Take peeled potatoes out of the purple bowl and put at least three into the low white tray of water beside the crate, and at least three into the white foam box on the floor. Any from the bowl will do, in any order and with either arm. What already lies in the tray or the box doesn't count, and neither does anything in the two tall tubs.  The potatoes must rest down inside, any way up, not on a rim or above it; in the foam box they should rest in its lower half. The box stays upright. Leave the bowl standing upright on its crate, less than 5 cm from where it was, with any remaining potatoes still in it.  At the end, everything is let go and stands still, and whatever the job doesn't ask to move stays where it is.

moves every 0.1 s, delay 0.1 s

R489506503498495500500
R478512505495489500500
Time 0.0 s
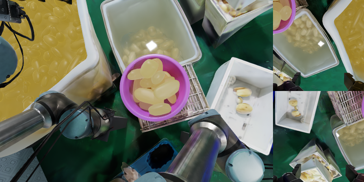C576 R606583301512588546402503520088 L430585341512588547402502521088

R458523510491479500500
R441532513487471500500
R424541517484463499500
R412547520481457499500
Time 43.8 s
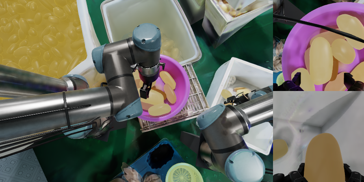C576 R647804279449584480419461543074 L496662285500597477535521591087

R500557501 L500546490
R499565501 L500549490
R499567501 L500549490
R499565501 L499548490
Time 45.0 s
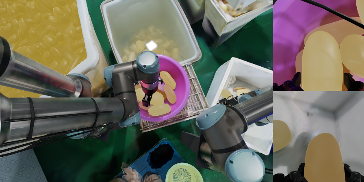C576 R647836280449584480419461543074 L497687279501598478535520592087

R499502500500500500515 L500502500500500500460
R499501500500500500515
R500500500500500500513 L499501500500500500460
L499501500500500500460
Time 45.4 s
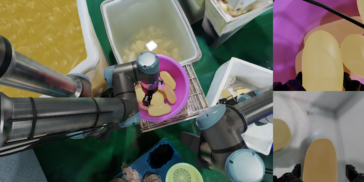C576 R647836280449584480419461543088 L497687279502598478535520592079

L499500500500500500460
L499500500500500501460
hold
hold
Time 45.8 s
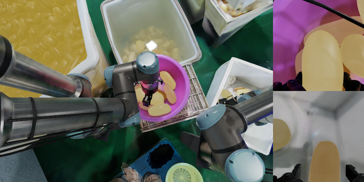C576 R647837280449584480419461543088 L497687279502598478535520592079

R503488501 L499490501
R505476501 L498480503
R508463502 L499467504
R510454503 L500457505
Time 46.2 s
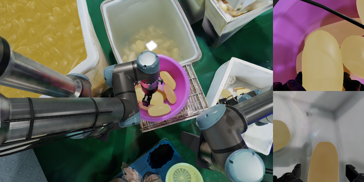C576 R647833280449584480419461543088 L496685279500598478535520592079

R509442503 L500443506
R508433502 L499432507
R505419501 L496425517499496502490
R504408501 L492421528499492503490
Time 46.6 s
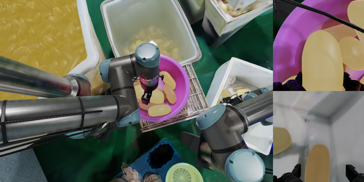C576 R649819280449584480419461543088 L496671281500598478534521592079

R504400501 L486430550498480507490
R505394501 L480440568497469511490
R508392501 L475456585497460514490
R510391501 L472469596497454516490
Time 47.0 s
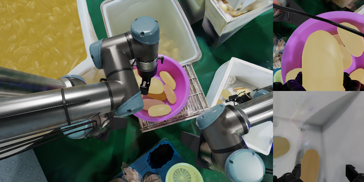C576 R650795281449584480419461543088 L493655293498597476516524596079

R515394502503501492500 L470485601497451517490
R518397503505502484500 L469496603496449518490
R523403504509504473500 L470510600496448518490
R526408505512505464500 L471520597496448518490
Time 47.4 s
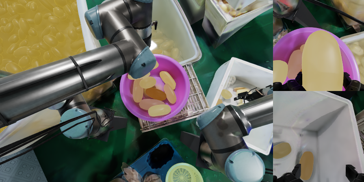C576 R653770282455588483416466543088 L486652317495596472473526593079

R527418506512506462500 L472534591496448518490
R527426506512506462500 L474544587496448518490
R524440505510505468500 L475557581496447518490
R520452504509504473500 L477567577497447518490
